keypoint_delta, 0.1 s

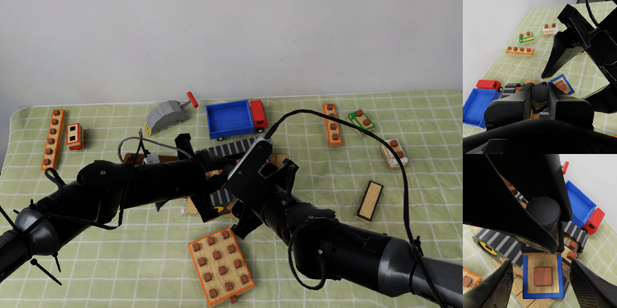R 2 538 277, -34 66 67, 64 -37 68, 51. L -29 502 287, 74 52 43, 34 26 -90, 16. Camera 711, -4 84 54, 100 5 0

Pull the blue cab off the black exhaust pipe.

R500500500503498503497501497 L500500500494496514505504486
